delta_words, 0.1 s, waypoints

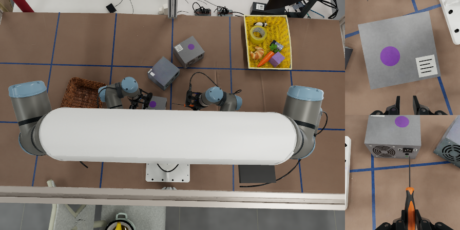R 141 1517 446, -25 96 9, 14 -6 99, 23. L -195 1508 461, 0 100 0, -35 0 -94, 26. Camera 1627, 1 97 25, 100 -1 0

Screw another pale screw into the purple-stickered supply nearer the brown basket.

R right 10 down 67 near 15 tipaway 0 close 23 L left 92 down 23 near 31 cw 9 open 1
